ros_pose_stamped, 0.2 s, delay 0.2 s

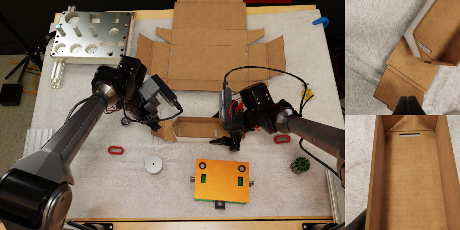R 294 -36 21, 3 71 -70, 100 -5 0, 64. L 308 133 87, -2 -32 -95, -80 -56 21, 0. Camera 11 33 853, 37 6 -93, 0 -100 -7
right_pose: {position: {x: 0.2937, y: -0.0357, z: 0.0207}, orientation: {x: -0.670, y: -0.634, z: -0.278, w: 0.267}}
right_gripper: {position: 0.0645}
left_pose: {position: {x: 0.3082, y: 0.1330, z: 0.0868}, orientation: {x: 0.881, y: -0.443, z: 0.064, w: 0.151}}
left_gripper: {position: 0.0000}

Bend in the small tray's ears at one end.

right_pose: {position: {x: 0.2937, y: -0.0358, z: 0.0209}, orientation: {x: -0.670, y: -0.634, z: -0.278, w: 0.267}}
right_gripper: {position: 0.0620}
left_pose: {position: {x: 0.3052, y: 0.1341, z: 0.0878}, orientation: {x: 0.882, y: -0.441, z: 0.060, w: 0.154}}
